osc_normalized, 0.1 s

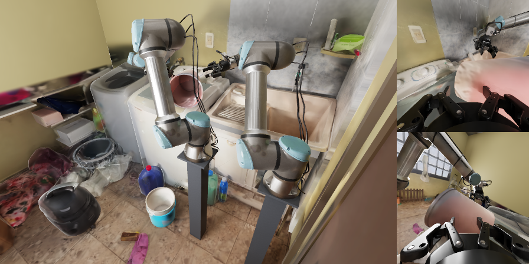R 474 434 1061, -59 74 -34, 66 68 32, 63. L 420 652 1030, 69 -57 -45, -67 -74 -8, 87. Camera -656 -177 1442, 71 42 -56, 51 -86 0

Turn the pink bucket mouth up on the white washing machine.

[-0.028, -0.017, 0.016, -0.015, -0.063, 0.006, -0.04, 0.000, 0.000, 0.000, 0.000, 0.000, 0.000, -0.99]
